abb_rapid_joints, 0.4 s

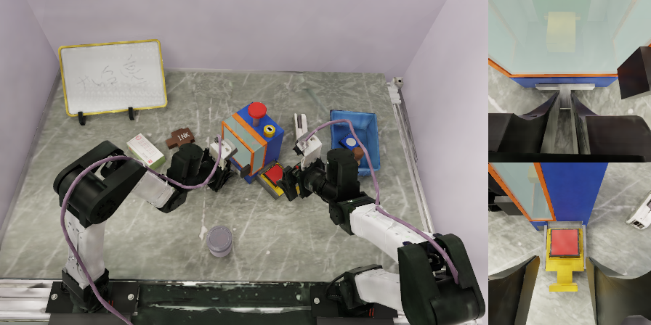R joints 15 70 23 18 -22 -11, 301 -160 96, 69 59 -43, 65 -76 0, 63. L joints -38 114 41 49 12 6, 351 -4 26, 59 -72 -37, -77 -64 1, 14. Camera -175 -14 938, 52 -3 -86, 1 -100 4
T_ROB_R: MoveAbsJ [15.4,70.0,23.1,18.4,-22.2,-11.3], vmax, fine, tool0;
T_ROB_R: g_MoveTo 62.9;
T_ROB_L: MoveAbsJ [-37.8,114.3,41.4,49.0,12.2,5.6], vmax, fine, tool0;
T_ROB_L: g_MoveTo 14.2;

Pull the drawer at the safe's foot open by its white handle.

T_ROB_R: g_MoveTo 63.3;
T_ROB_L: MoveAbsJ [-37.3,111.1,34.4,54.0,11.5,5.8], vmax, fine, tool0;
T_ROB_L: g_MoveTo 0.3;
